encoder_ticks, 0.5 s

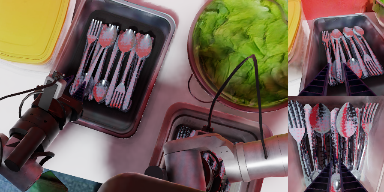R joints -79 -37 99 -124 -60 83 26, 188 -126 60, 9 -21 -97, -5 -98 21, 18. L joints 22 35 -16 -122 0 24 64, 351 229 86, 85 -20 -49, -23 -97 1, 33. Camera 139 2 1130, 20 5 -98, 25 -97 0
1150,1632,3171,632,1364,2996,2343,18,2303,2444,1866,655,2044,2320,2774,33

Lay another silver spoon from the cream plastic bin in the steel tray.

1153,1635,3171,639,1367,2999,2342,0,2425,2604,1933,592,2112,2192,2748,45
